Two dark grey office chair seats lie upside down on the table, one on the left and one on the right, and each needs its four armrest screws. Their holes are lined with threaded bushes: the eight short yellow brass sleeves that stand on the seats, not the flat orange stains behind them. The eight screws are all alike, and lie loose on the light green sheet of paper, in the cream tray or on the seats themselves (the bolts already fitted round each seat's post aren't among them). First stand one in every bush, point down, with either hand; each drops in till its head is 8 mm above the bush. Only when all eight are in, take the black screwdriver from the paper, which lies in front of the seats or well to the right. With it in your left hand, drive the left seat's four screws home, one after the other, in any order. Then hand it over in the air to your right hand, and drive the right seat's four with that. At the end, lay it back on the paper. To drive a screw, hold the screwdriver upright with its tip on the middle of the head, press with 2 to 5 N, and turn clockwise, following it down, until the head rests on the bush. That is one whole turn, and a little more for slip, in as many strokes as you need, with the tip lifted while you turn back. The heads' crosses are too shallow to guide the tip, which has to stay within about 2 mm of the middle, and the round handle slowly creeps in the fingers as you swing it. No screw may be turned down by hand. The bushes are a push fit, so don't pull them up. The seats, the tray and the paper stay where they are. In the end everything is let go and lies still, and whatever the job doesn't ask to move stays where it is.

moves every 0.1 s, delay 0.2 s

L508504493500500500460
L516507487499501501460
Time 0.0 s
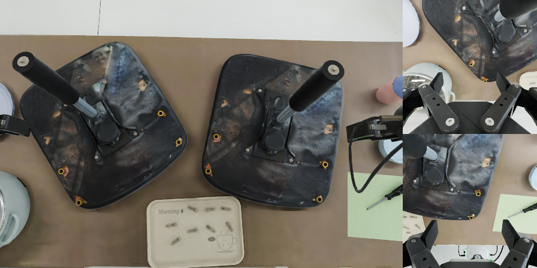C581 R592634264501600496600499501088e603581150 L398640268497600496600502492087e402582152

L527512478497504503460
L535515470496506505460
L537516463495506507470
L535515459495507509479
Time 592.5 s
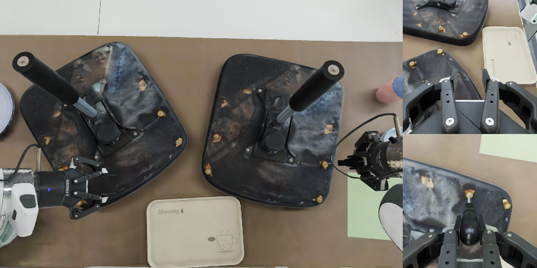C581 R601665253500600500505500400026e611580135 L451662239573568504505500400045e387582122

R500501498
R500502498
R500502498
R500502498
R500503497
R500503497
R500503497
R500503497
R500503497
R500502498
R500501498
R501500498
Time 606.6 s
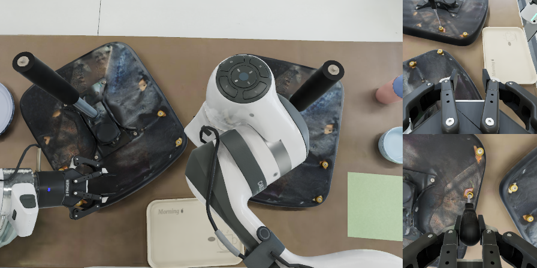C581 R516663274501600498400501502026e579595173 L451662239573568504505500400045e387582122

R499502501
R499502501
hold
hold
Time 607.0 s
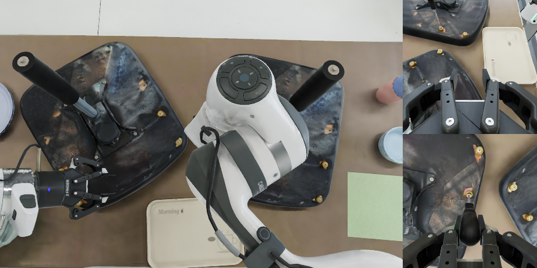C581 R516663274500600499400500502026e579595173 L451662239573568504505500400045e387582122

R500502500
R500502500
R500503500
R500503500
R500503500
R500503500e504501504
R500503500e504501504
R500503501
R501503501
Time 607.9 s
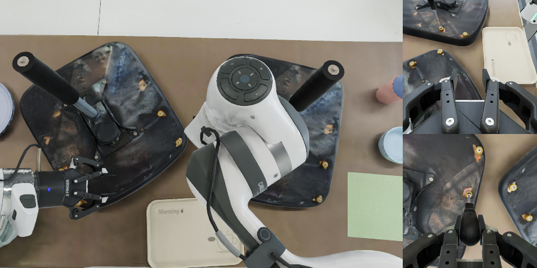C581 R515663274500600499400500501026e580595173 L451662239573568504505500400045e387582122

R500503501
R500503500
R500503500
R500502501
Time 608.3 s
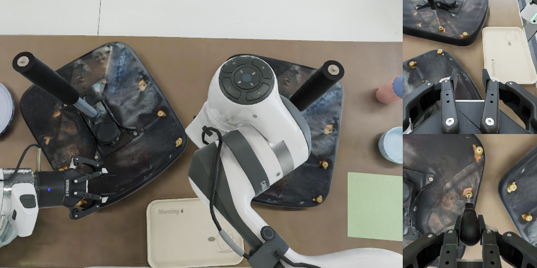C581 R515663274499600499400499501026e581595173 L451662239573568504505500400045e387582122

R500502501
R500502501
R500502501
R500502501
R500502501500501499490e499501501
R500502501500505499490e499501501
R501502501500511499490e499501501
R501502501500517499490e499501501
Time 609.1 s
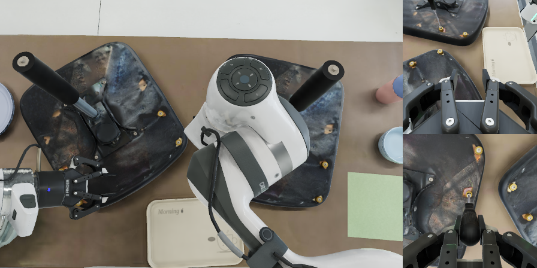C581 R515663274500600499400500503026e581595173 L451662239573568504505500400045e387582122

R501502501500522500490e499501502
R500502502500527500490e499502502
R500502502500531500490e499502502
R500502502500533500490e499502502
